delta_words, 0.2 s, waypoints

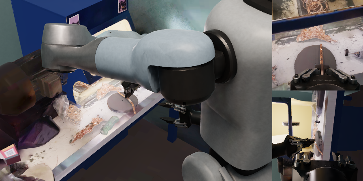R 92 850 1014, -86 17 47, 15 98 -8, 60. L -35 846 1096, -25 91 33, 80 0 60, 7. Camera 877, 0 60 80, 100 0 0

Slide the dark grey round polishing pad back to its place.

R up 1 tipaway 0 open 1 L right 1 down 1 tipaway 0 open 17
